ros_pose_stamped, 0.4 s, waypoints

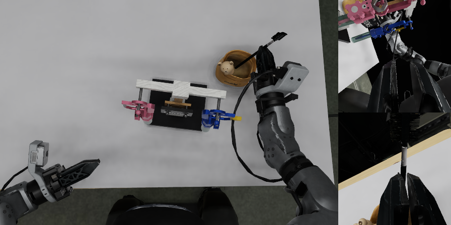R 408 -203 122, 98 7 -17, -2 -87 -49, 5. L 168 144 168, 42 -90 8, -28 -5 96, 16. Camera 109 0 1028, 18 0 -98, -1 -100 0
right_pose: {position: {x: 0.4079, y: -0.2035, z: 0.1223}, orientation: {x: -0.745, y: 0.171, z: -0.617, w: 0.188}}
right_gripper: {position: 0.0047}
left_pose: {position: {x: 0.1684, y: 0.1445, z: 0.1684}, orientation: {x: 0.678, y: 0.054, z: 0.258, w: 0.686}}
left_gripper: {position: 0.0156}

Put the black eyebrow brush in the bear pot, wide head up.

right_pose: {position: {x: 0.4042, y: -0.1952, z: 0.1052}, orientation: {x: -0.747, y: 0.167, z: -0.614, w: 0.192}}
right_gripper: {position: 0.0000}
left_pose: {position: {x: 0.1684, y: 0.1445, z: 0.1685}, orientation: {x: 0.677, y: 0.054, z: 0.257, w: 0.687}}
left_gripper: {position: 0.0158}
